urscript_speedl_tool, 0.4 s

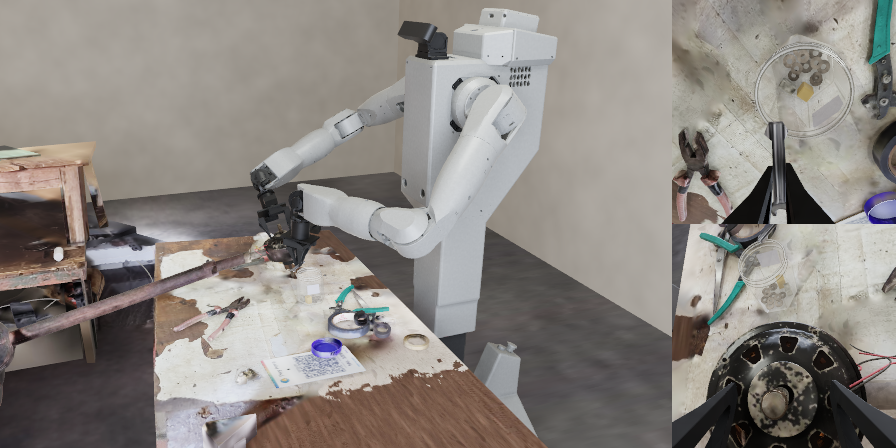R -190 779 2045, 36 71 -61, -93 25 -26, 68. L -117 801 1841, -7 100 2, 90 8 -42, 9. Camera 948, 0 34 94, 100 0 0

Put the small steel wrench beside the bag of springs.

speedl(in_tool([0.043, -0.005, -0.034, 0.00, -0.02, 0.00]), a=5) # right
rq_move(61) # right
speedl(in_tool([-0.278, -0.013, 0.034, 0.05, -0.05, -0.70]), a=5) # left
rq_move(243) # left
